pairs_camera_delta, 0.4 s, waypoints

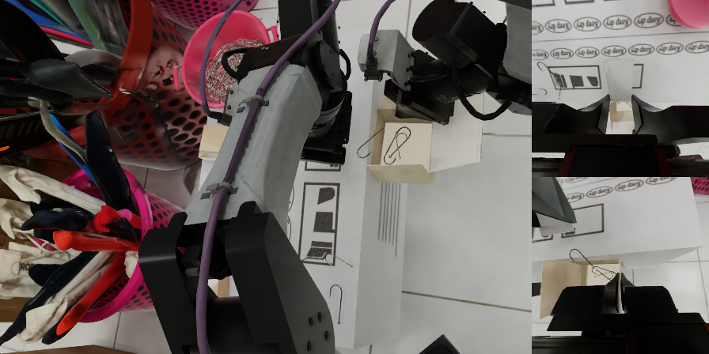R 198 -97 759, -52 13 84, 19 -95 26, 2. L 88 -49 714, -1 21 98, 13 -97 21, 42. Camera 697, -46 -21 -86

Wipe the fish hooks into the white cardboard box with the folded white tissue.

R: position x=-2 y=+0 z=+1 rotation rx=-0.2 ry=-0.2 rz=-0.1 grip=-2 | L: position x=-3 y=+4 z=-6 rotation rx=-0.4 ry=+0.6 rz=+0.5 grip=-42
